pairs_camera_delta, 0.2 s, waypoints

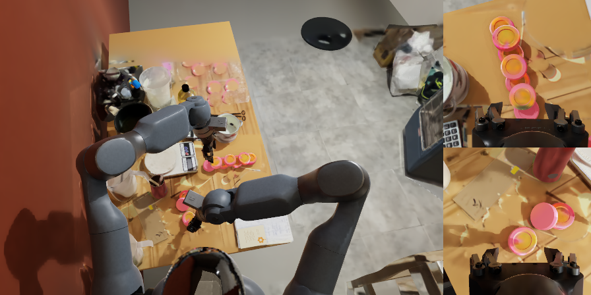R -110 271 1092, -34 34 88, 38 -80 46, 71. L -34 31 1190, 16 50 85, -13 86 -49, 67. Camera 1146, 1 -50 -87

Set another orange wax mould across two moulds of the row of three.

R: position x=-13 y=+4 z=+27 rotation rx=+0.4 ry=+0.4 rz=-0.3 grip=+1 | L: position x=+0 y=+0 z=+0 rotation rx=-0.1 ry=+0.0 rz=+0.0 grip=+1
